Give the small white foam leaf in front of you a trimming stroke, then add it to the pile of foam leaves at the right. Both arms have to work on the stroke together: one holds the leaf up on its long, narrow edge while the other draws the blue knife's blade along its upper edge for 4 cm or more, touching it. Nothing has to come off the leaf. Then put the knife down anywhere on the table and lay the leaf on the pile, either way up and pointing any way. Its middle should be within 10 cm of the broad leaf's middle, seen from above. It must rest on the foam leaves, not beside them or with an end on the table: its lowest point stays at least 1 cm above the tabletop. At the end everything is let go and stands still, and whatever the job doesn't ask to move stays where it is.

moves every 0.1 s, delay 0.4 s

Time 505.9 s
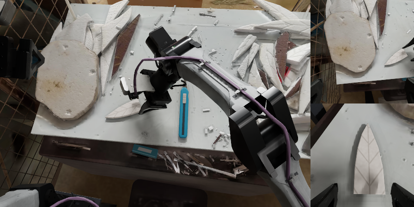C568 R469671318434571476467501594057 L421603319511587547598500478090

R498514503
R498512503
R498509503
R498507503
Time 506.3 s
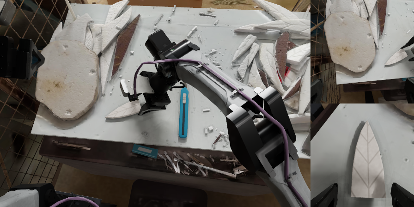C568 R468673318433571476467501594057 L421603319511587547598500478090

R498506503
R498505503
R498505502
R498504502
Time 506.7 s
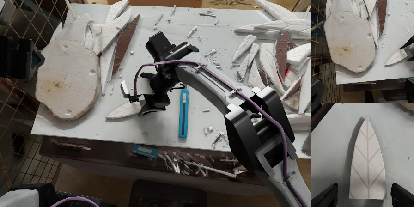C568 R468675318433571476467501594057 L421603319511587547598500478090

R499503502
hold
hold
hold
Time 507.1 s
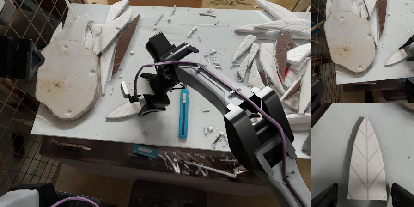C568 R468676318433570476467500594057 L421603319511587547598500478090

hold
R500499500500500499494 L500500500500500500494
R500500500500500499494 L500500500500500500494
R500500500500500499488 L500500500500500500488
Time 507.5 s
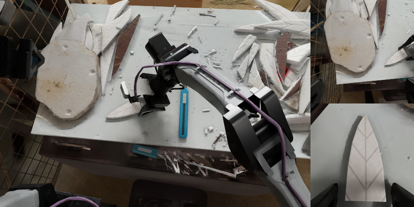C568 R467677319433570476467500594057 L421603319511587547598500478090

R501500500500500499488 L500500500500500500488
R501500500500500499488 L500500500500500500488
R501500501500500499488 L500500500500500500488
R501492500500500499488 L500500500500500500488
R501484500500500499494 L500500500500500500488
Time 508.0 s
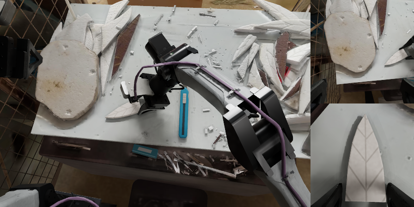C568 R467677319433570476467500594044 L421603319511587547598500478078

R503469501501501499494 L500500500500500500488
R504455502503501500494 L500500500500500500488
R519450506512505499504 L500500500500500500492
R534442512521509498500
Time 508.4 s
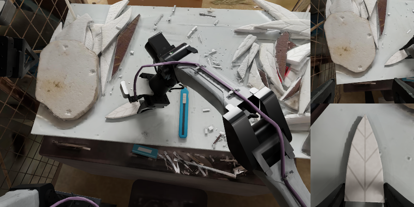C568 R467677319433570476467501594039 L421603319511587547598500478061

R546441520531512499500 L508506500
R547443536540514501500 L517512500501499500500
R549456542543516501500 L533524499502498500500
R550467542543516499500 L542529499505496499500
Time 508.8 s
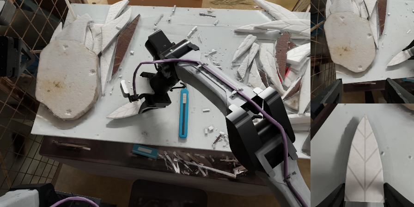C568 R471673316436573476468503595039 L421603319511587547598500478047

R549469540543516499500 L550533502507493499500
R548464541544515499500 L552534507509490498500
R549457543546515499500 L554534511510488498500
R550453543547515499500 L555535513511486497500
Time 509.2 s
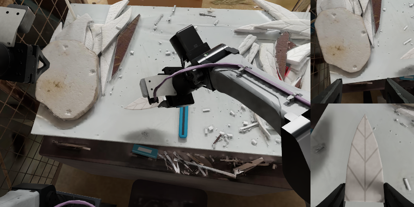C568 R487662318438579504479479595039 L428609317512589545597500474047

R552452541547515498500 L556535514511486497500
R553452540546516498500 L557537514511486497500
R554450539546516498500 L557537514511486496500
R555447537547516498500 L557536513511487495500
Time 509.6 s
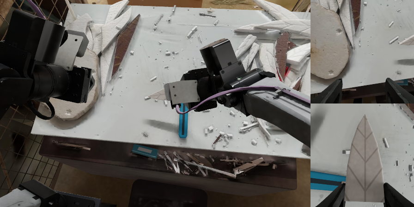C568 R503661323446576536490451587039 L448624314512588546596501472047

R555444534548516497500 L558536513511487495500
R556441532548515497500 L559537511511488495500
R554437530548515497500 L558536511510489496500
R554438528547515497500 L559531511510490495500
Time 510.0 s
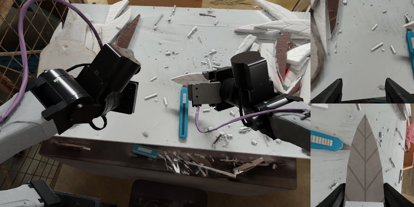C568 R520658330457562565497427568039 L468639314509586551597503477047

R547446523542514497500 L553519513511490493500
R541454516537512497500 L546514512510491493500
R531456510530509498500 L530507510509493495500
R524457506526507498500 L521504509507494497500
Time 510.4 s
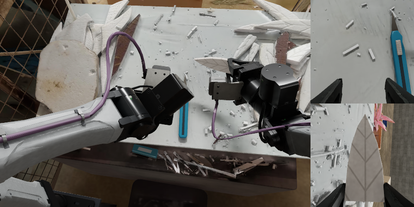C568 R536652337469538587501408540039 L487656313505584555598506482047

R517461502520506499500 L510499508505495499500
R512468499516505499500 L505497507504496499500
R510475497512504500500 L501496506504497500500
R510479497509504500500 L499497504503497501500
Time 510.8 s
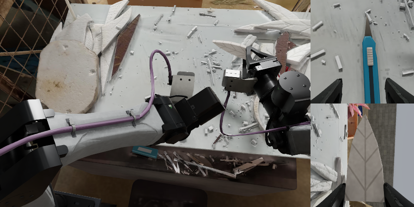C568 R546647343478516596500401517039 L501663314507580559599502486047

R510483497508504500500 L499498504503497501500
R509484497507504500500 L499498504503498501500
R508484497507503500500 L499499503502498501500
R506485499506502500500
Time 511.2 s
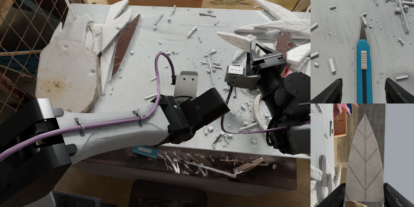C568 R548642344479508598500400508039 L503663315507579561599500488047

R504486499505501500500
R501489500504500500500
R500492499
R499494499
